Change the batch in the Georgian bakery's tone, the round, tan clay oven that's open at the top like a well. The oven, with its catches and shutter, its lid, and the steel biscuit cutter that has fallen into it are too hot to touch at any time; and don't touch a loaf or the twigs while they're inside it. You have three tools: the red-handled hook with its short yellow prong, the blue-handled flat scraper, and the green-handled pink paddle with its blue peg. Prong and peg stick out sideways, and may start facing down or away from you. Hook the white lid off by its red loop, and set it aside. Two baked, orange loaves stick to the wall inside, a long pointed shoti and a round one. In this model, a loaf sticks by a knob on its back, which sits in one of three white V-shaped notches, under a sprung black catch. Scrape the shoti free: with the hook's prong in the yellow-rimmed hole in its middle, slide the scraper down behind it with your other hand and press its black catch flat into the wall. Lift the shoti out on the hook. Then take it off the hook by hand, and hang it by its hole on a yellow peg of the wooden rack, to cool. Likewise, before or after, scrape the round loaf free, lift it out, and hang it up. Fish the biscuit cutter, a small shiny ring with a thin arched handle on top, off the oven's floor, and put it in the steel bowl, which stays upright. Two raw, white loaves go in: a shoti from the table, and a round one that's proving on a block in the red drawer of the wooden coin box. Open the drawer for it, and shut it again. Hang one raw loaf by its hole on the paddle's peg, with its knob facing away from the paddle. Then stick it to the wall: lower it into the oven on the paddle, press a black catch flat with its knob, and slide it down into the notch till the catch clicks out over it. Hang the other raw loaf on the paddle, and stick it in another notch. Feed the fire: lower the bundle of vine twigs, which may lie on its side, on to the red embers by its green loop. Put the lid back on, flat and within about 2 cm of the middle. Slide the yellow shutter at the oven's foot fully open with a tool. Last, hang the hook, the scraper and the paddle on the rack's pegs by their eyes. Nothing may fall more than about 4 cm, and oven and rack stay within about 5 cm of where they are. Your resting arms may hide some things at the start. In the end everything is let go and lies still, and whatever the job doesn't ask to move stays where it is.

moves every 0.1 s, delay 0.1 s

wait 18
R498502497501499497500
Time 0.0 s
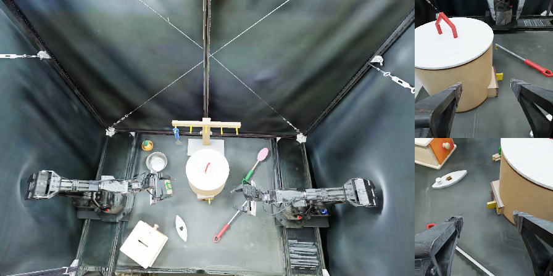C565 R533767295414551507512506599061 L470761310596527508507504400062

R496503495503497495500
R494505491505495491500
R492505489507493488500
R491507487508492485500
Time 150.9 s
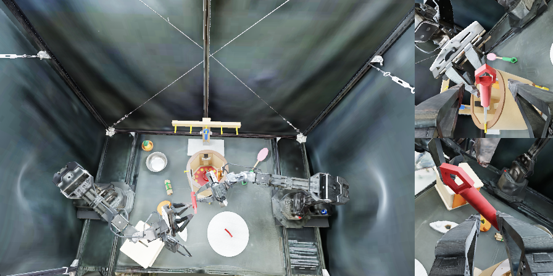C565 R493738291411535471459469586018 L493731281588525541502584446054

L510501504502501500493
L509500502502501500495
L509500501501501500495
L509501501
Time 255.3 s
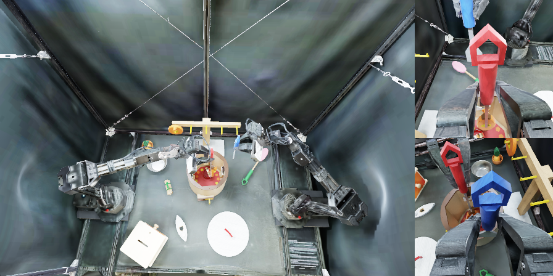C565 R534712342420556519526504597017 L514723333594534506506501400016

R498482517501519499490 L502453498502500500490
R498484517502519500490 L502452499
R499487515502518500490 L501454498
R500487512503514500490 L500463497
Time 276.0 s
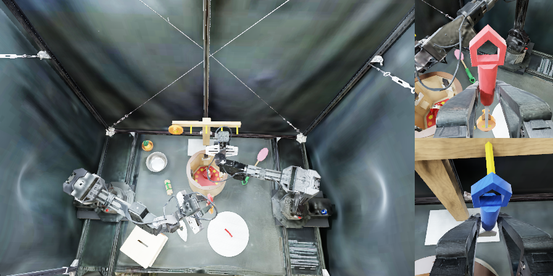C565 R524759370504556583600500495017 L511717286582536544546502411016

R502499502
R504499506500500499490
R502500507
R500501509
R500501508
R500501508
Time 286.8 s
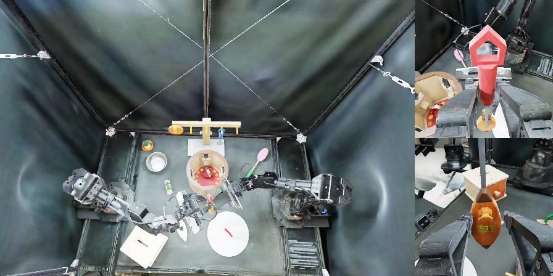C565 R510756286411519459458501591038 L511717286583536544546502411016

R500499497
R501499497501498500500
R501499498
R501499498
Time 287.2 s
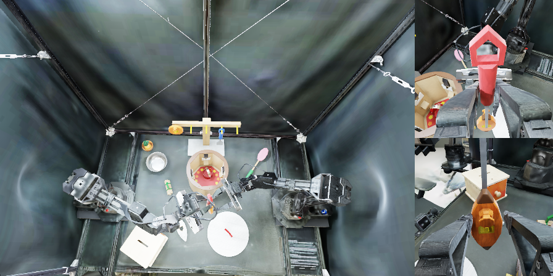C565 R510756286411519458457501591038 L511717286583536544546502411016

R500499498
hold
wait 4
R501500499501500501462
R501499500500500501462
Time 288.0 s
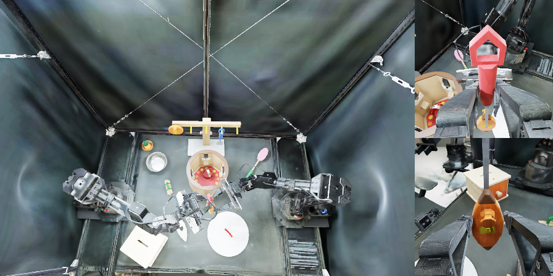C565 R510756286411519458457500590026 L511717286583536544546502411016

R501500499500500500475
R501500499500500500485
R501500499500500500485
R501500500500500500485
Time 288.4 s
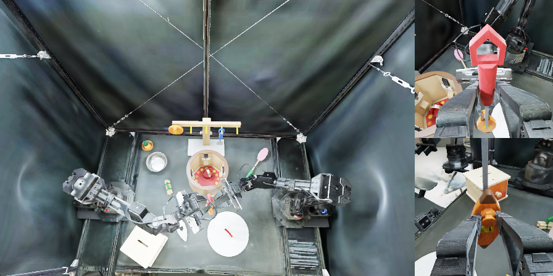C565 R510755286411519458457500590016 L511717286583536544546502411016

R501495501
R501489500501500501490
R500486500
R500486500
R500489500
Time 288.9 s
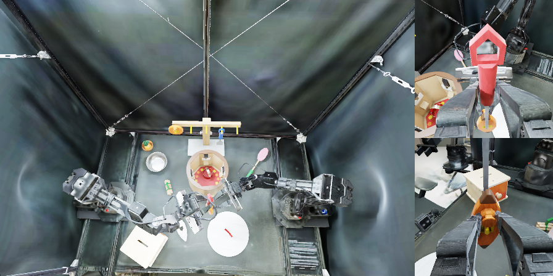C565 R510753286411519458457500590016 L511716286583536544546502411016

R500493500
R500498500499500500490
R499500500
hold
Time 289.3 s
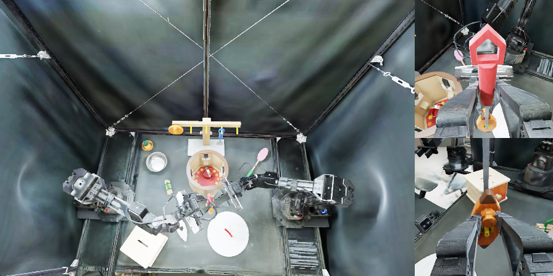C565 R510752286411519458457500590016 L511716286583536544546502411016

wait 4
R505500500 L499500501
R509501502499500499490
R512502504
R512502506
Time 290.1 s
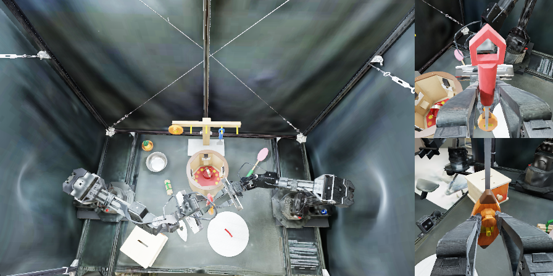C565 R511752286412518457456501590016 L511717286583536544546502411016

R511504506
R511505505
R512504506
R511504506
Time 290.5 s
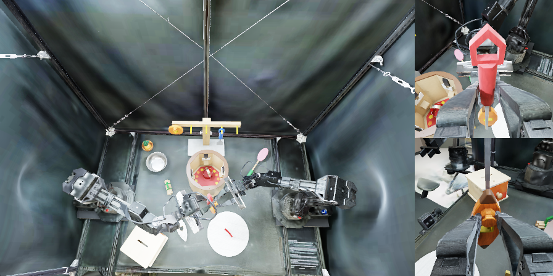C565 R514752287412518457456500590016 L511717287582536544546502411016

R508504505
R509504504
R509504504
R508504504
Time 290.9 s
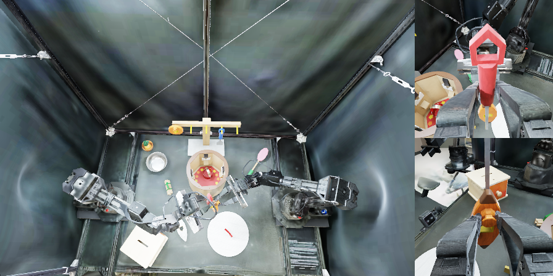C565 R516752288412518457456500590016 L511717287583536544546502411016

R506505503
R504504502
R501502501
R499501502
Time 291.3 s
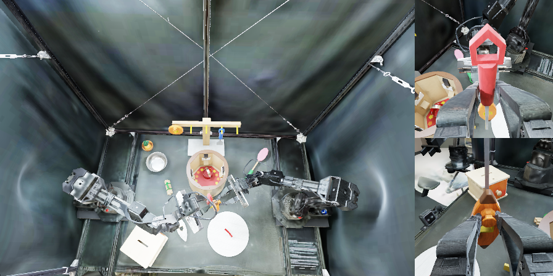C565 R517753289412518457456501590016 L511717287583536544546502411016

R499501502
R499501502
R499502502
R499501502
R500501502
hold
R499501502
R499501502
R500502502
hold
R499501502
R500501502
hold
R499501501 L490498497
R499501500499500500490 L480497494
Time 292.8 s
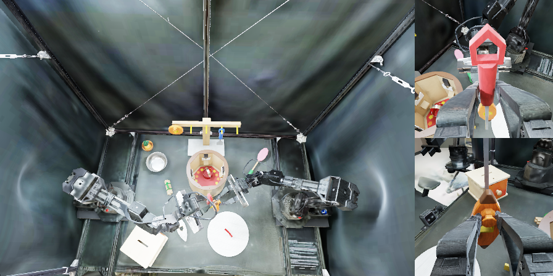C565 R517753289412519457456501590016 L510716287582536544546502411016

L476496494
L478497493500502500490
L475500504501504500490
L470501514501506500490
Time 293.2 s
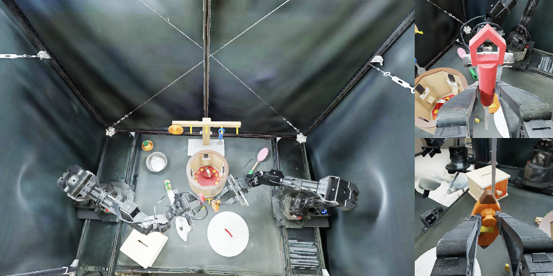C565 R517753289412518457457502590016 L502715287583536543545502411016

L477501512501506500490
R506500502 L477502515500505500490
R513500505 L473504517501505501490
R518500509500501499490 L468504520501506500490
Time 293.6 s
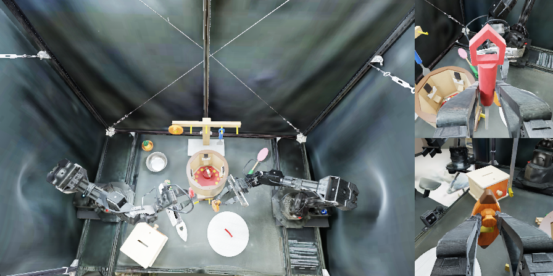C565 R518752289412518456456501590016 L492713293586534537539502408016

R514502507 L479505513500504501490
R508494509500504498490 L479506512500504501490
R504486511501507498490 L475508513501505502490
R503482515501508499490 L472507515501505501490
